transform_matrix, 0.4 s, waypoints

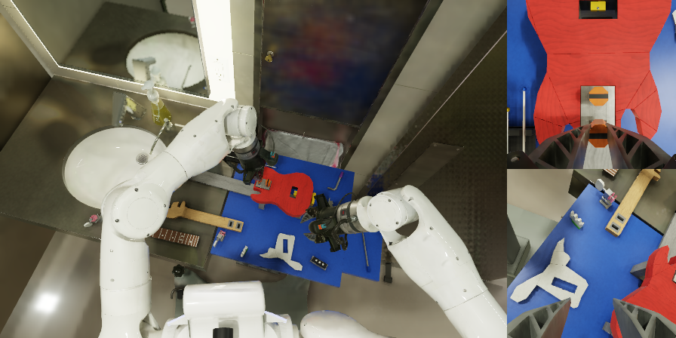R 285 -198 221, 12 51 -85, 93 25 28, 28. L 481 -81 142, -7 -25 -97, -96 29 0, 15. Camera 40 -39 1083, 44 -2 -90, -2 -100 1
right matrix: -0.355 0.928 0.116 0.285 0.825 0.252 0.506 -0.198 0.440 0.275 -0.855 0.221; gripper: 0.028
left matrix: -0.285 -0.956 -0.074 0.481 -0.922 0.295 -0.251 -0.081 0.261 -0.003 -0.965 0.142; gripper: 0.015

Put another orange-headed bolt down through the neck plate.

right matrix: -0.355 0.928 0.116 0.285 0.825 0.252 0.506 -0.199 0.440 0.275 -0.855 0.221; gripper: 0.029
left matrix: -0.288 -0.955 -0.071 0.482 -0.922 0.297 -0.250 -0.081 0.260 -0.006 -0.966 0.134; gripper: 0.000
